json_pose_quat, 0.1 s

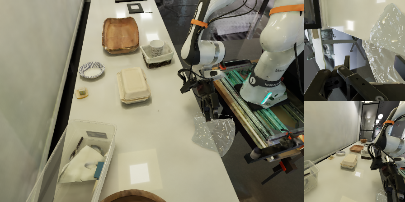R 288 108 84, 9 87 -48, -5 -47 -88, 74. Camera 651 474 716, -17 -64 -75, -97 25 0
{"arm": {"position": [0.288, 0.108, 0.084], "rotation": [0.511, -0.858, 0.043, -0.025], "gripper": 0.074}}

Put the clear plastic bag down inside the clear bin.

{"arm": {"position": [0.258, 0.060, 0.085], "rotation": [0.517, -0.855, 0.043, -0.026]}}
